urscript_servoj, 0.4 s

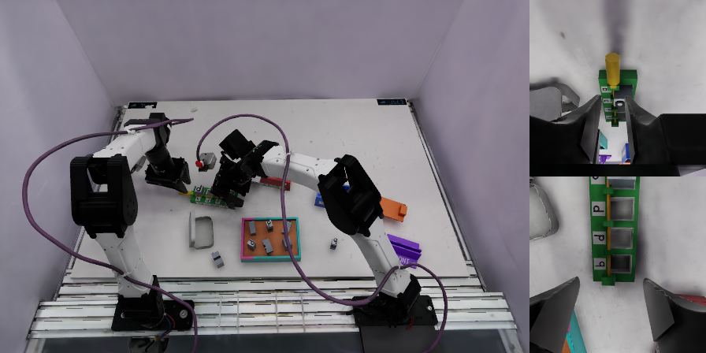R joints 48 130 105 -34 -18 -26, 333 116 52, 10 56 -82, 98 -19 -1, 73. L joints -1 111 83 -62 1 -80, 357 261 66, 1 -1 -100, 98 -18 1, 30. Camera -172 7 881, 56 1 -83, -2 -100 -2
servoj([0.8333, 2.2686, 1.8302, -0.6000, -0.3127, -0.4609]) # right
rq_move(34) # right
servoj([-0.0113, 1.9374, 1.4560, -1.0802, 0.0127, -1.4037]) # left
rq_move(165) # left

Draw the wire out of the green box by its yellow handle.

servoj([0.8295, 2.2689, 1.8312, -0.5983, -0.3143, -0.4629]) # right
rq_move(33) # right
servoj([-0.0098, 1.9454, 1.4538, -1.0744, -0.0114, -1.4036]) # left
rq_move(164) # left
